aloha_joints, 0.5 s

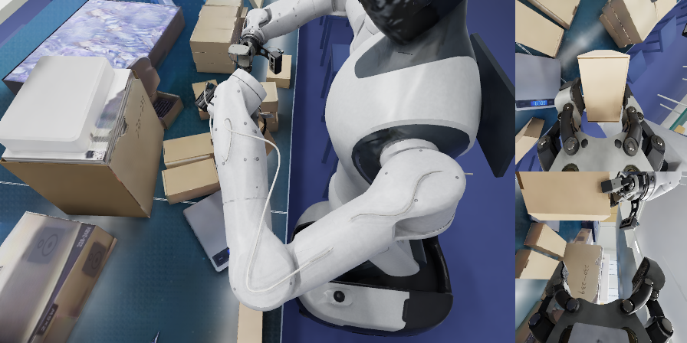R joints 22 -8 -31 -95 -95 16 -67, 386 -233 345, 14 99 -8, 1 8 100, 120. L joints 10 -59 -28 -113 -9 42 -73, 335 -40 321, 4 -55 -83, -55 -71 44, 63. Camera 239 511 899, 7 -57 -82, -99 -11 0
[0.166, -1.034, -0.493, -1.979, -0.152, 0.737, -1.275, 0.53, 0.388, -0.146, -0.548, -1.657, -1.666, 0.276, -1.176, 0.99]

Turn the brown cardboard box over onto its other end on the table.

[-0.093, -1.321, -0.051, -1.917, 0.007, 0.802, -1.269, 0.18, 0.389, -0.146, -0.548, -1.657, -1.666, 0.276, -1.176, 1.00]
